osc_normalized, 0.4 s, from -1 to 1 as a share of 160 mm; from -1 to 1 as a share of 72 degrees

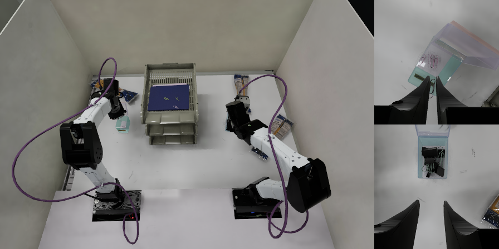R 308 -228 141, 71 -13 -69, -17 -99 1, 29. L 391 334 102, 42 24 -88, 47 -89 -1, 7. Camera -169 -6 968, 50 0 -86, -2 -100 -1

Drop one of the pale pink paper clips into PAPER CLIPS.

[0.000, 0.000, 0.000, 0.000, 0.000, 0.000, 0.32, -0.002, 0.003, -0.001, -0.002, -0.002, 0.000, 0.94]
